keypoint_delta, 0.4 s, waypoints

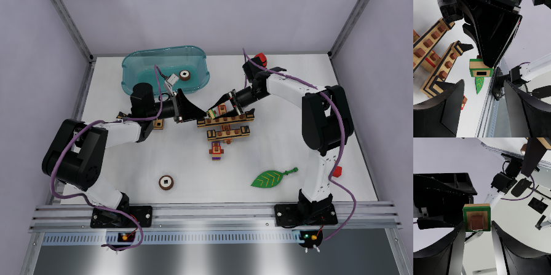R 18 698 472, -87 44 -21, 44 51 -74, 31. L -25 695 464, 95 12 29, 24 -86 -44, 51. Camera 872, -1 88 48, 100 1 0

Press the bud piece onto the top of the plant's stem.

R500503500506507489495493507 L519509504501498502497506504
